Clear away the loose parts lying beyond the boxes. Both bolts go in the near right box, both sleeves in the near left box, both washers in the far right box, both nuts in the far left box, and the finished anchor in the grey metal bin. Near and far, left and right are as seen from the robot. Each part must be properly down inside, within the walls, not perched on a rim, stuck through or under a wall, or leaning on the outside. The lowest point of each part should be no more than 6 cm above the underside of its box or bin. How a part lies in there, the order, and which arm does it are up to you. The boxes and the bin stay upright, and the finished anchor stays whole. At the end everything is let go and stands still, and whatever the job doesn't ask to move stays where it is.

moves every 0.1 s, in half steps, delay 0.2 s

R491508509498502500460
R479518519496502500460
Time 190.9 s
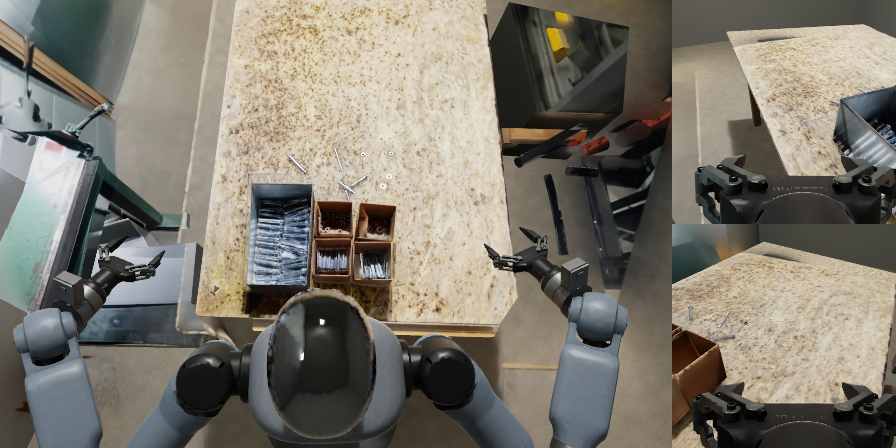C571 R606750325468557576591498540103e606722184 L383749320530556577593500463104e389722178

R456530537492504499460e533468520
R445540550488508499460e546458535
R433552547484506497470
R435550548482508497483
R435544550482508499495e576418587
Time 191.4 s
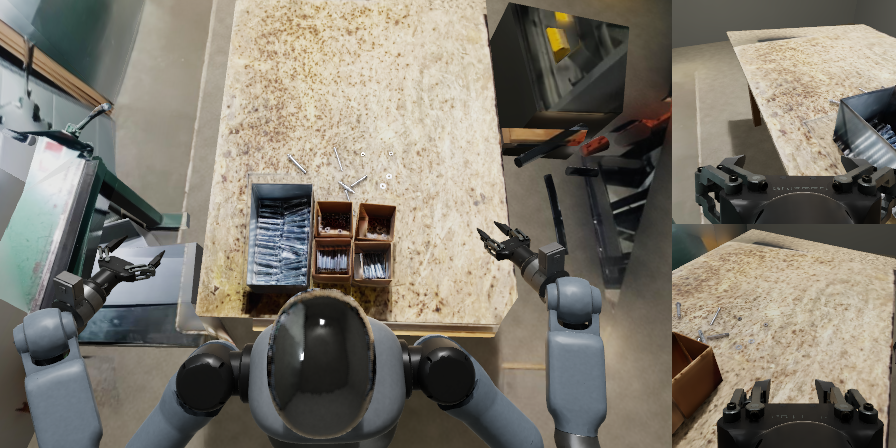C571 R599757334473562574594500534042e613717190 L383749320530556577593500463104e389722178

R439552544480508497500
R443550546478512495500
R437550548476512498500e560452648
R435550550476512496500
R441552554476516496500
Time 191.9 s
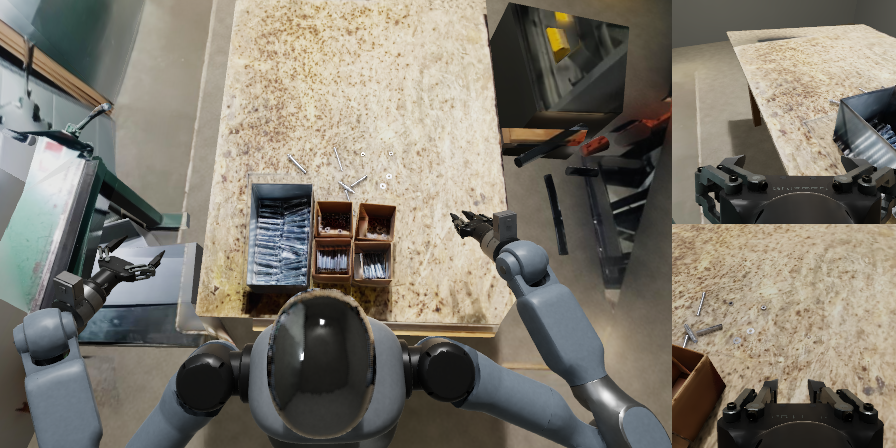C571 R584769347482575564597504522032e629704217 L383749320530556577593500463104e389722178

R438552558474516496500
R438554564472516496500
R436556568472518496500
R438558568474520494500
R437560570474518494500
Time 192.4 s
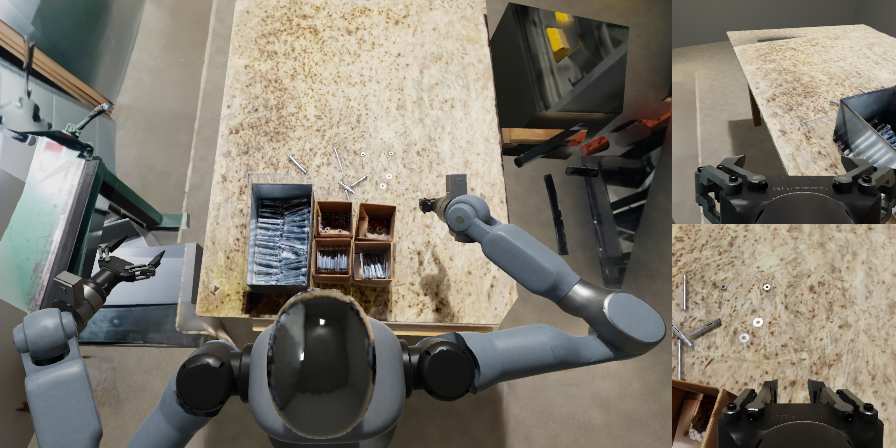C571 R566782362492589545600506506032e632696264 L383749320530556577593500463104e389722178

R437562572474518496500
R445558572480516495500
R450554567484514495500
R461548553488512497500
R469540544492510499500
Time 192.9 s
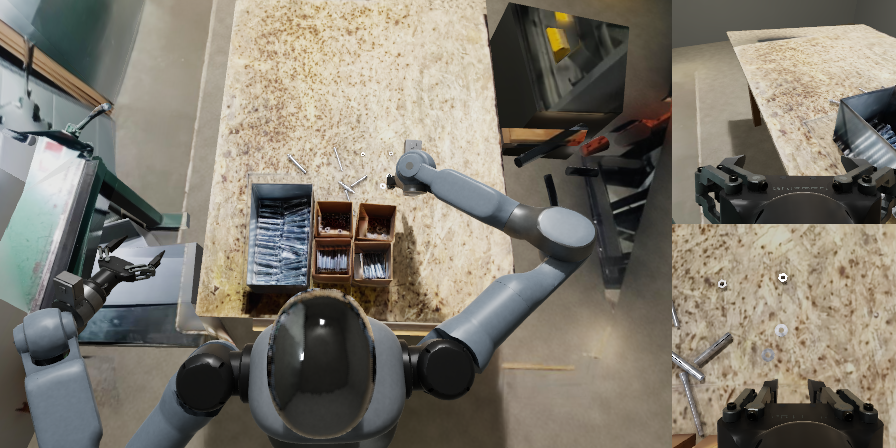C571 R548797379501597525600502491032e613695303 L383749320530556577593500463104e389722178

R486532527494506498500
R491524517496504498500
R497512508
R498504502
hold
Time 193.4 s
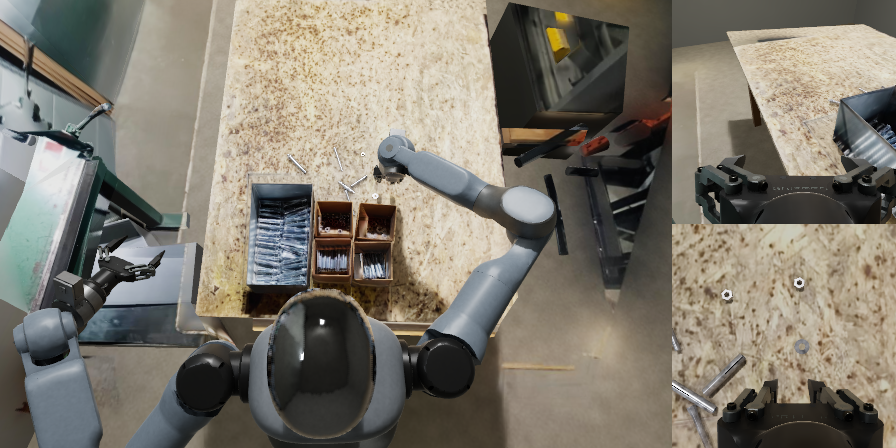C571 R542806387503598518599500485032e601699315 L383749320530556577593500463104e389722178

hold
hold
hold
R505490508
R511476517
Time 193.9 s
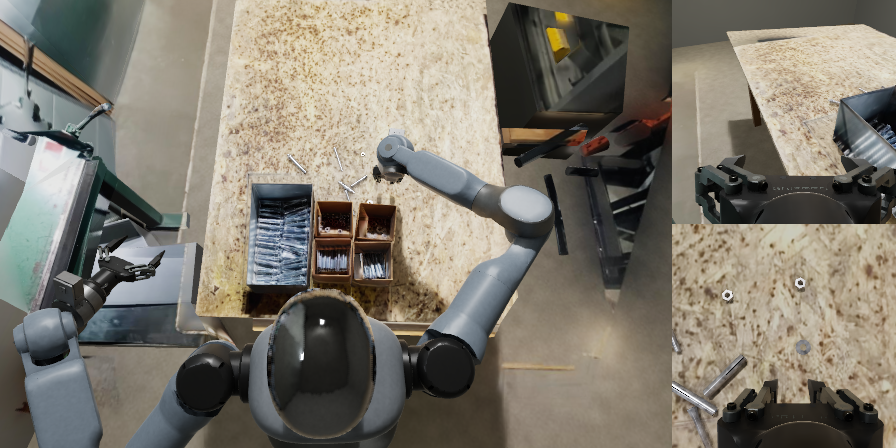C571 R542806387503598518599499485032e600699315 L383749320530556577593500463104e389722178

R521482539
R528494556
R525512542
R516524523
R505518508
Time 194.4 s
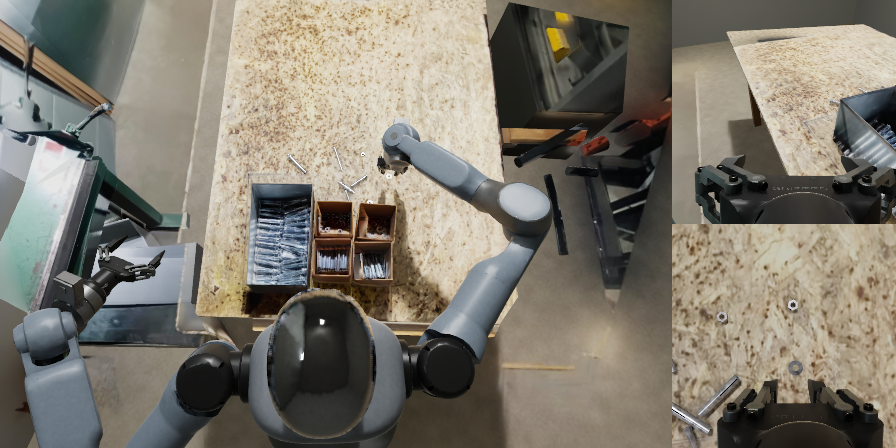C571 R546803394503598518599500485032e599699316 L383749320530556577593500463104e389722178

R500506502
hold
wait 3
R500512500
R500524500
R502532496
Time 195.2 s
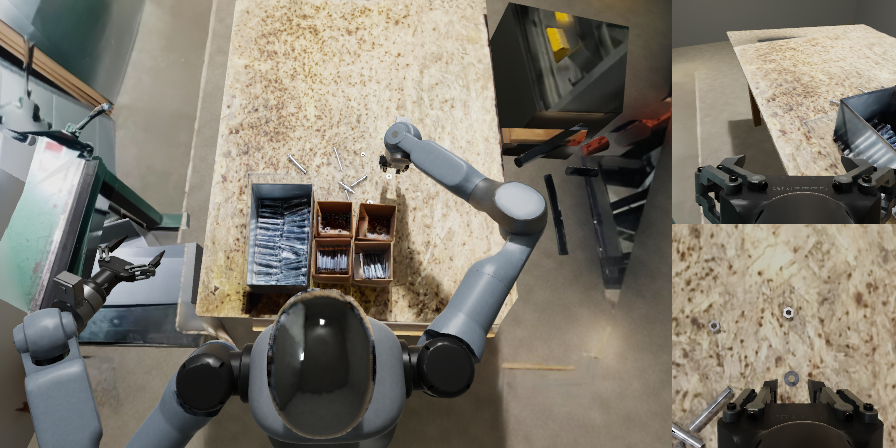C571 R547806396503598518599500484032e597701317 L383749320530556577593500463104e389722178

R502530496
R500522498
R500516500
R500510500
R502510500
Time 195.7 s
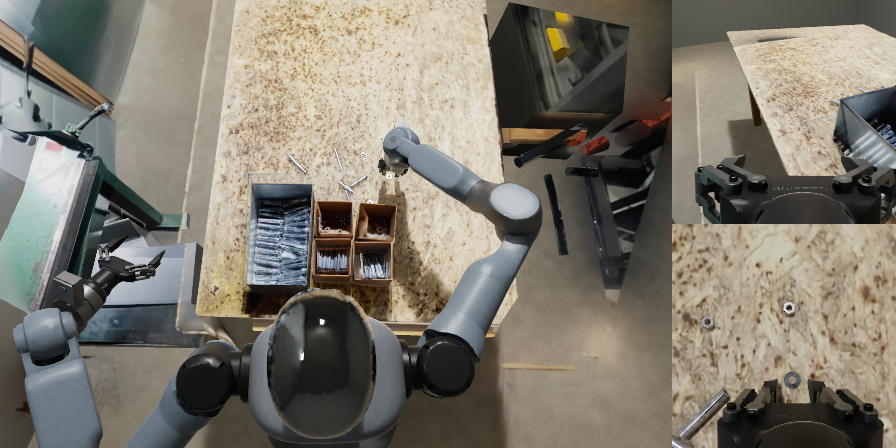C571 R547812396503598518599500485032e596703318 L383749320530556577593500463104e389722178

R500510500
R500510498
R500508498e496492502
R502506498e496492502
R502506496
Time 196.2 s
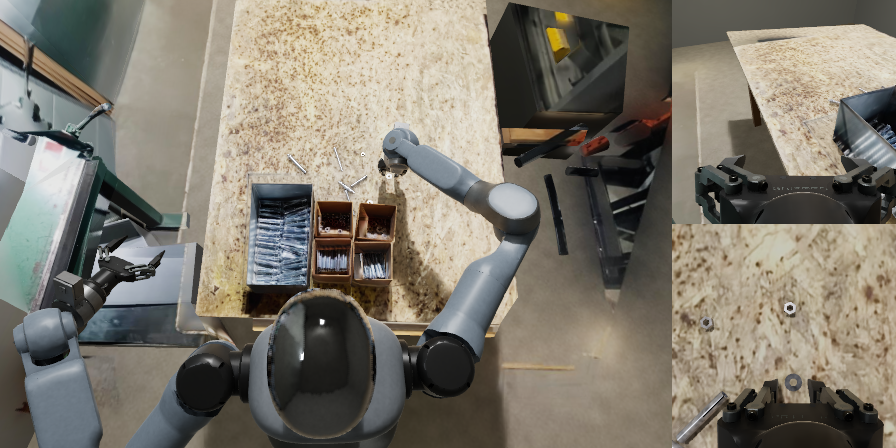C571 R547813397503598518599500484032e596704318 L383749320530556577593500463104e389722178

R502506496
R502506496
R502506496
R502506496
R502506496
R502508496500500500480
R502508496500500500480
R506508496498500498486
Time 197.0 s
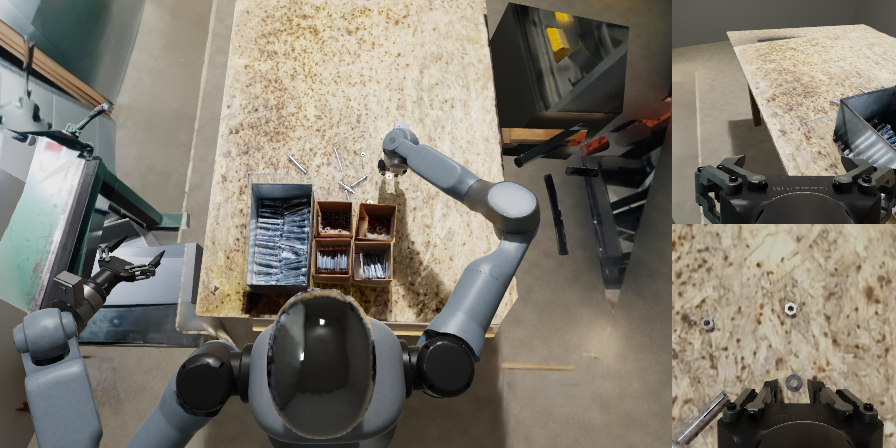C571 R547813397503598519599500485028e595703318 L383749320530556577593500463104e389722178

R506506496498500498494
R506506496498500500493
R506506496500500500493
R506506496500500498504
R506506494498500498490
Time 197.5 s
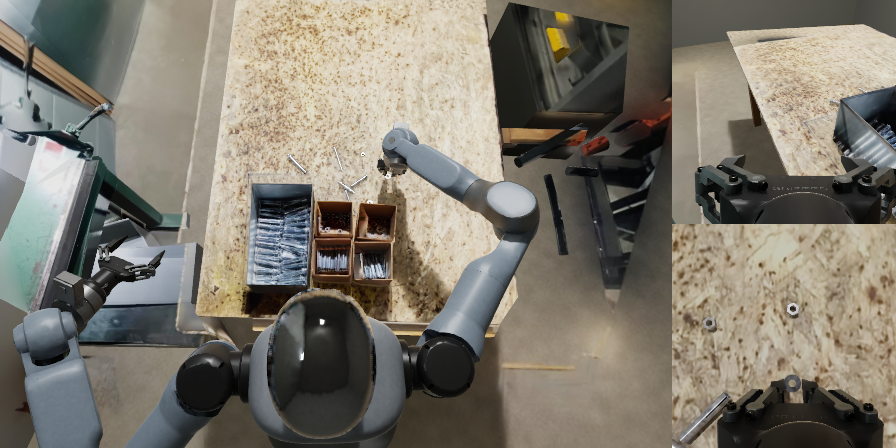C571 R546813397502598519599500485019e595703319 L383749320530556577593500463104e389722178

R506506496
R506506496500500500504
R506506496
R506506494498500500490
R506506496
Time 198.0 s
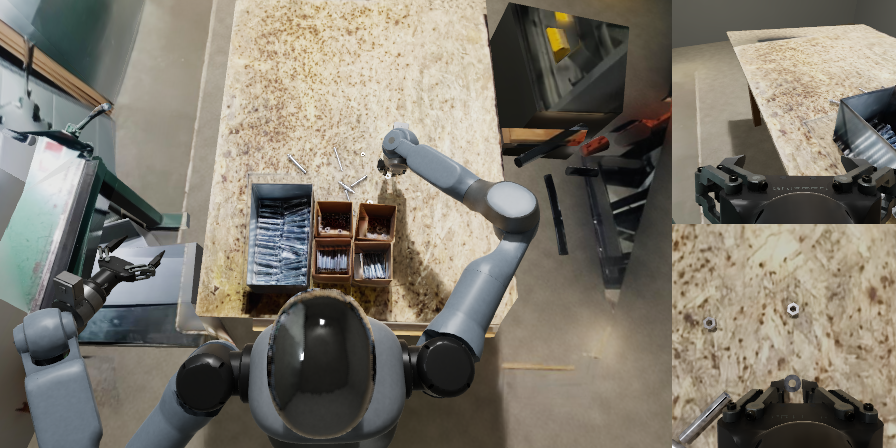C571 R546813397502598519599500485019e595703319 L383749320530556577593500463104e389722178

R506506496500502498504
R504506496
R504506496500500498490
R504506496
R506506496498500500504
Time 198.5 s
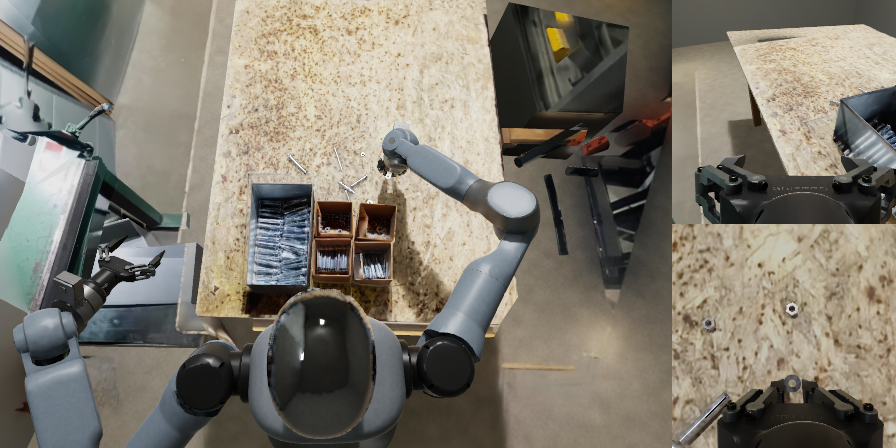C571 R547813397503598519599500484019e595703318 L383749320530556577593500463104e389722178

R503488490
R499470484500500500490
R488426473
R478390463504498504504
R469374452508496505500
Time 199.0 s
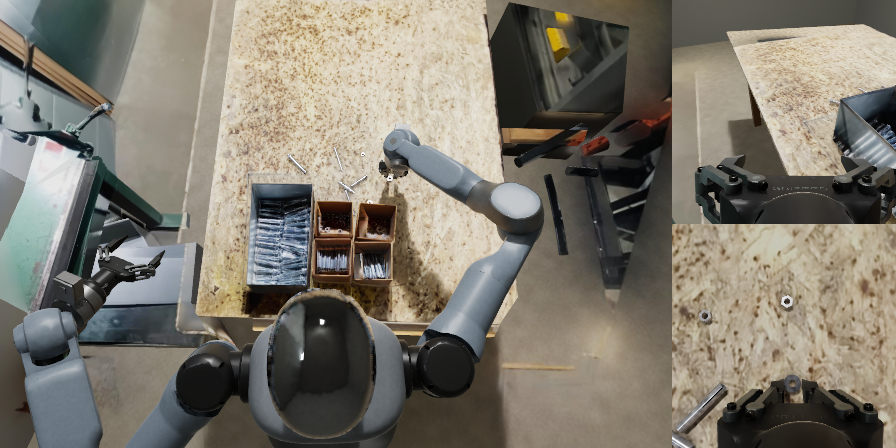C571 R547810393504598517599499484019e598701317 L383749320530556577593500463104e389722178

R466378436508496505490
R458394415507494508490e553470448
R456404405509494507504e551480447
R452438387509494507500
R448462377508494505490
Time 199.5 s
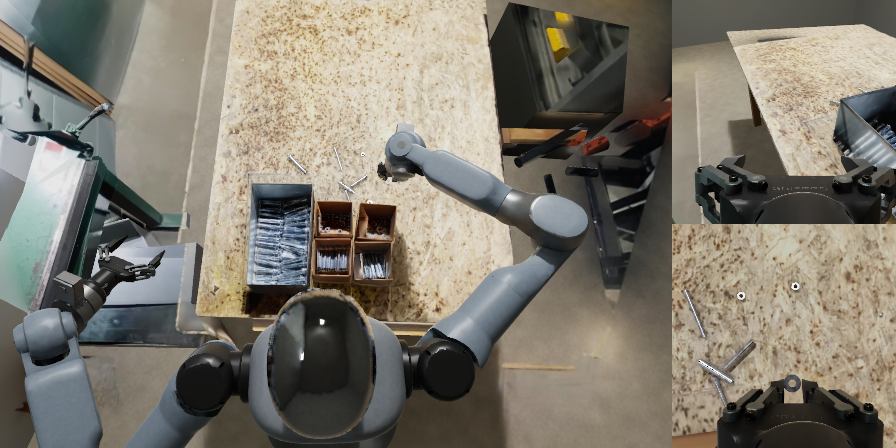C571 R541783377500598521599503485019e609690307 L383749320530556577593500463104e389722178

R455504391504494504490
R458532413504494506504
R472574442502496506500
R477600461502496504490
R487598485
